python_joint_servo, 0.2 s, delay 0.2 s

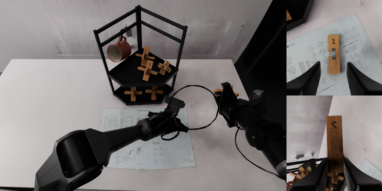R joints 3 67 -39 4 9 72, 350 -270 216, 84 4 -54, -50 -31 -81, 24. L joints -59 121 -89 23 40 -54, 320 -97 76, 46 -20 -87, -42 -91 -2, 40. Camera 10 2 715, 57 2 -82, 2 -100 -1
right.servo_j([0.058, 1.169, -0.675, 0.065, 0.157, 1.265])
right.gripper.move(0.024)
left.servo_j([-1.028, 2.106, -1.560, 0.403, 0.701, -0.948])
left.gripper.move(0.040)

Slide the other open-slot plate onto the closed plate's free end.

right.servo_j([0.022, 1.050, -0.628, -0.299, -0.168, 0.967])
right.gripper.move(0.012)
left.servo_j([-1.037, 2.143, -1.559, 0.414, 0.702, -1.001])
